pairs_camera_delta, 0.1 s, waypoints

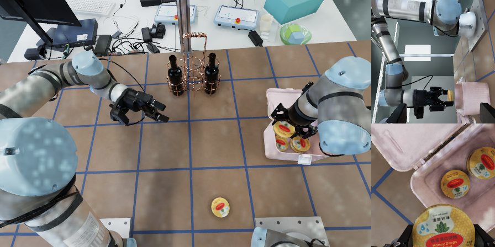R 362 21 638, 5 41 91, 72 62 -32, 72. L -66 -30 605, 89 39 -23, 5 41 91, 88. Camera 789, -5 -41 -91

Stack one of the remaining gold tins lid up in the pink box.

R: position x=+57 y=-10 z=-27 rotation rx=+0.6 ry=+4.7 rz=+10.4 grip=-40 | L: position x=+0 y=+1 z=+0 rotation rx=+0.0 ry=+0.0 rz=-0.2 grip=-1
